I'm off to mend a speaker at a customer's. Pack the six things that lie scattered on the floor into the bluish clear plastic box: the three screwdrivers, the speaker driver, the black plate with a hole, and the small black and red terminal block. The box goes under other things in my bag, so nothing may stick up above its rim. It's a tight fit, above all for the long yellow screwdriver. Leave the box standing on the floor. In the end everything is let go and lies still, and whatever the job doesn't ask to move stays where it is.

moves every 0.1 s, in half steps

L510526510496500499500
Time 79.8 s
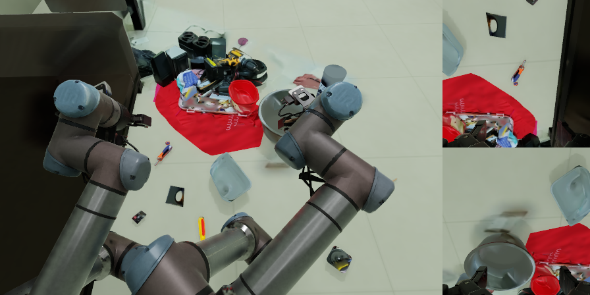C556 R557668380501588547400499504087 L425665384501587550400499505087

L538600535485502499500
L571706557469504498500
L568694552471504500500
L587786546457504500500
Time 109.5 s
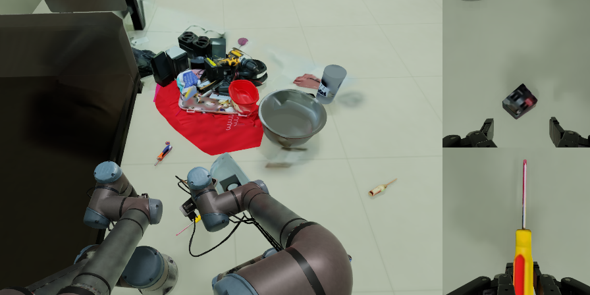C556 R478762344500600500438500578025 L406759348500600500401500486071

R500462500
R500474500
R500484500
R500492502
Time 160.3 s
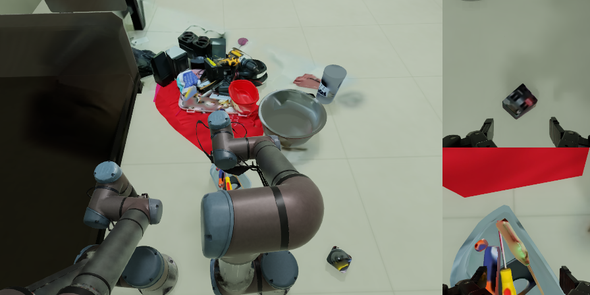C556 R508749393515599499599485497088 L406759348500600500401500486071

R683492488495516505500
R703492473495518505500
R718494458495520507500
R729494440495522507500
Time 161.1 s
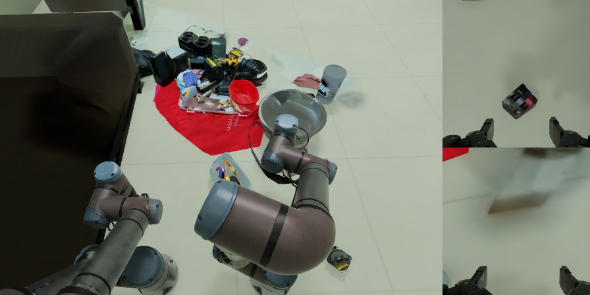C556 R560748380508599493597490480088 L406759348500600500401500486071

R704504340500528508500
R686508328502528508500
R667510315502530508500
R645514310504530507500
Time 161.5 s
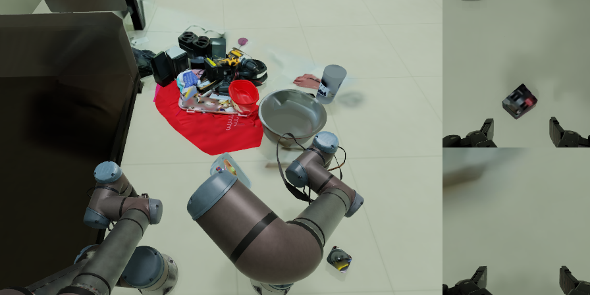C556 R584748361504600493595494468088 L406759348500600500401500486071

R622516306504530507500
R602518306506528507500
R580520308505528505500
R561522316507526505500
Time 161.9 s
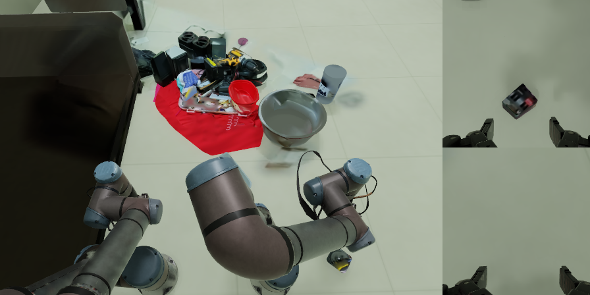C556 R597750337501600495590497457088 L406759348500600500401500486071

R544524326507526503500
R528526337507524503500
R517526350506524501500
R507526364504522501500
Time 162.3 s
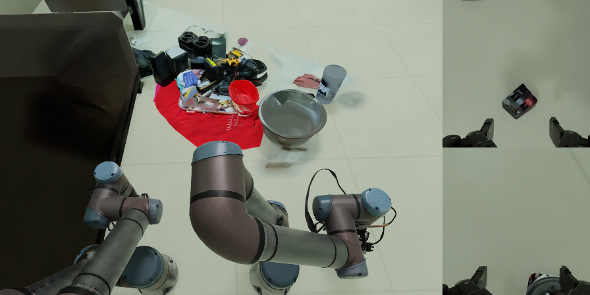C556 R602753317499600497585499447088 L406759348500600500401500486071

R500524378504520499500
R495522393504518499500
R492520410504516499500
R491518426504512499500
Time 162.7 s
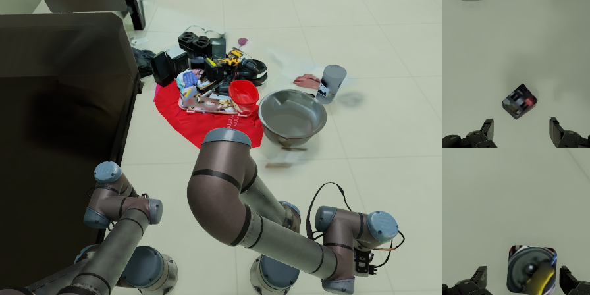C556 R602755304500600499581500441088 L406759348500600500401500486071

R490516443502510500500
R492512461502506500500
R493508475
R495506487
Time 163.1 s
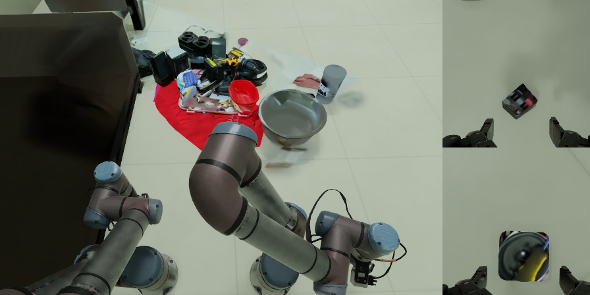C556 R601756298500600500579500438088 L406759348500600500401500486071

R497504495
R498504498
hold
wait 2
R505512503
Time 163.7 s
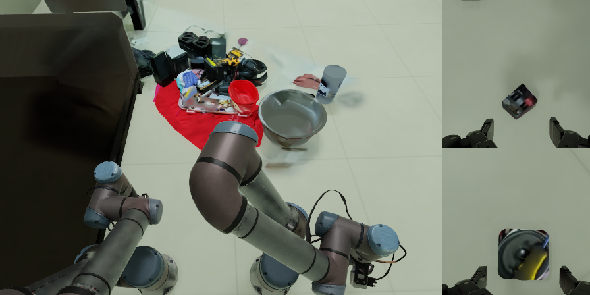C556 R601757298500600500578500438088 L406759348500600500401500486071

R515538511500502500500
R522562520
R521568524500504500500
R516554519
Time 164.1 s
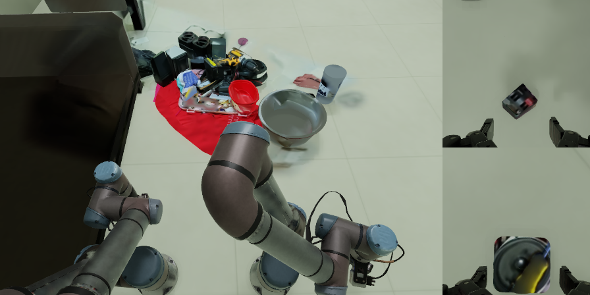C556 R603762299500600500578500437088 L406759348500600500401500486071

R509536514
R504520509
R501510504
R500506502
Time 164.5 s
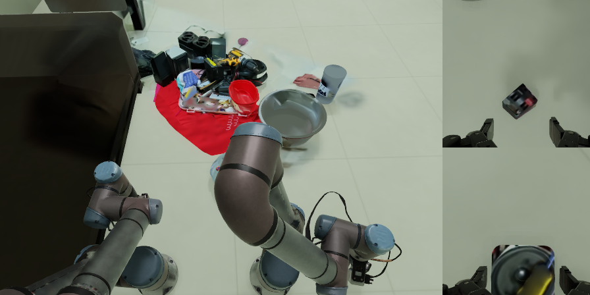C556 R604766300500600500577500437088 L406759348500600500401500486071

hold
hold
hold
hold
hold
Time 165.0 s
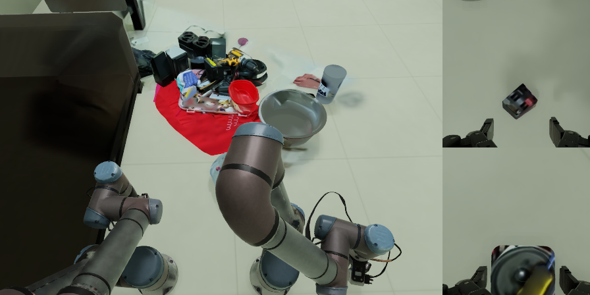C556 R604766301500600500577500437088 L406759348500600500401500486071

R500500502500500500460
R500498500500500500460
R500498500500500500460
hold
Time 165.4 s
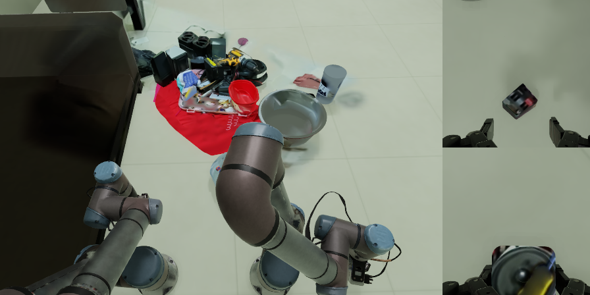C556 R604766301500600500577500437075 L406759348500600500401500486071

R500486500500500500460
R500470500500500500460
R500460500500500500460
R500452500
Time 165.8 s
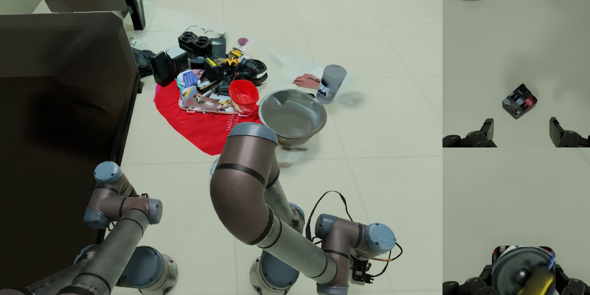C556 R604763301500600500577500437075 L406759348500600500401500486071

R500450500
R500460500
R502472500
R502484500
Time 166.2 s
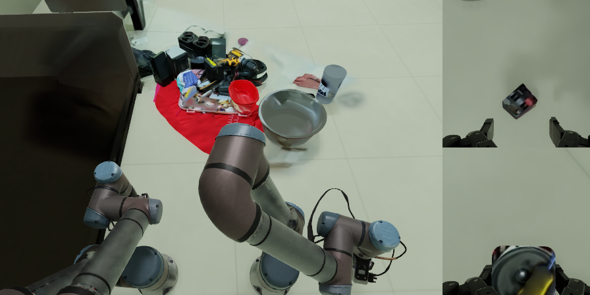C556 R604759301500600500577500437075 L406759348500600500401500486071

R502490500
R502494498
R502496498
hold
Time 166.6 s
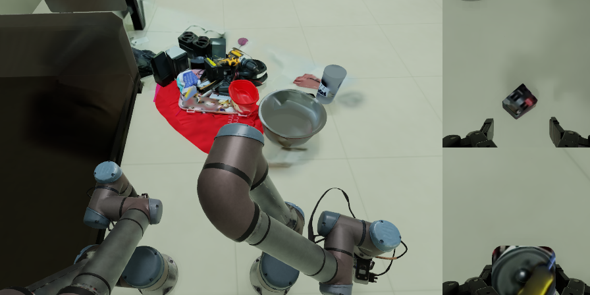C556 R604758301500600500577500437075 L406759348500600500401500486071

hold
R500498502500498500490
R500496512500492500490
R501494526500480500490
R499490547500466500490
R497488568500450500490
R493486589500434500490
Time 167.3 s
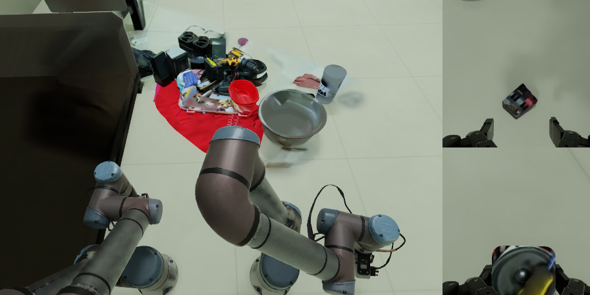C556 R604757306500600500585500447075 L406759348500600500401500486071

R486484611500420500490
R477482629500408500490
R464480646500396500490
R449478661500386500490
